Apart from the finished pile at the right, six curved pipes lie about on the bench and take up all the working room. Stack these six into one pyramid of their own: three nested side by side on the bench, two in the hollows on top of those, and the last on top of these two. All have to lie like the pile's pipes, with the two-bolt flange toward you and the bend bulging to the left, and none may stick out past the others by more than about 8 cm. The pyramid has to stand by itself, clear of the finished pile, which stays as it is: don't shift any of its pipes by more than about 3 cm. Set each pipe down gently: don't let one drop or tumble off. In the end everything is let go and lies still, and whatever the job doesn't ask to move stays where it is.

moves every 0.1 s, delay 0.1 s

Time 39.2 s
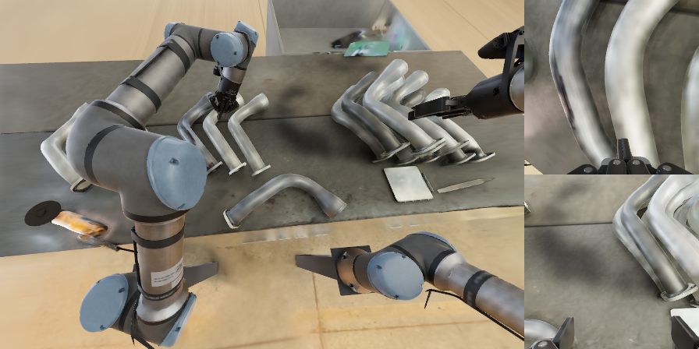C565 R606583329499587549600499504088 L456643380458586472582549528000

L512500488500507500500
L525501474501516500512
L538500463501523499512
L549501451502530499513
L556501443502535499508
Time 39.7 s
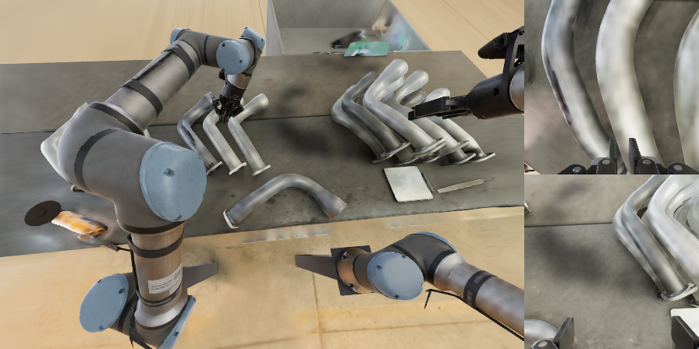C565 R606583329499587549600499504088 L461644375455586477585549519014

L561502438502538498519
L563502435502540498519
L564503434501541498523
L565503433501541498519
L566503433501541498523
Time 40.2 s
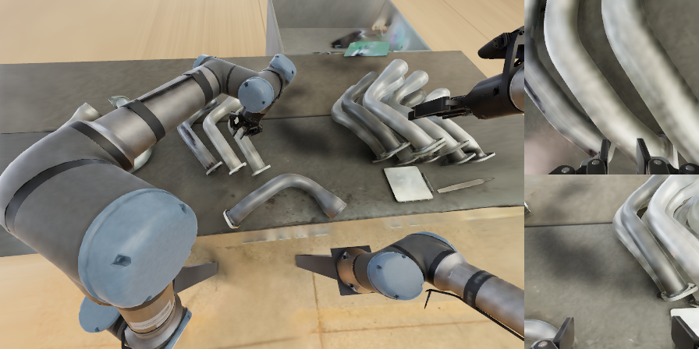C565 R606583329499587549600499504088 L478645356451587496587548485031

L566503433501541498519
L566502433501541498524
L566502432501541498520
L566502432501541498523
L567503432501541498520
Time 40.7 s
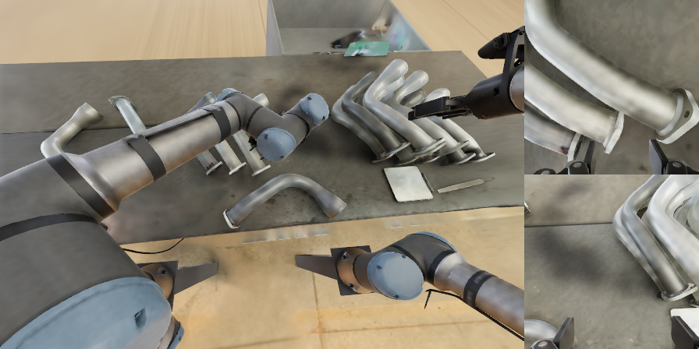C565 R606583329499587549600499504088 L498646336456588517574546451055

L566503432500541498523
L566503433500540498519
L558508442500536498519
L550513451500532498516
L534521468500524498510
